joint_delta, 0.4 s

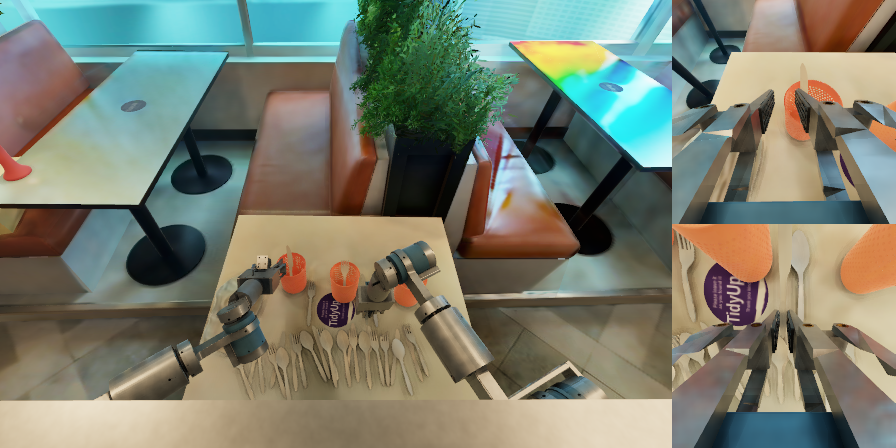R joints 127 -102 -113 -55 -1 80 24, 469 -91 63, 25 1 -97, 3 -100 0, 9. L joints -94 -89 143 -83 40 57 -68, 594 177 132, 75 -3 -66, -1 -100 4, 27. Torso joints 191. Base. Camera 51 0 916, 66 0 -75, 0 -100 0

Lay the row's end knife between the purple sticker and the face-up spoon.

R521502467565527452522494 L488488488567514452469492 B500500500
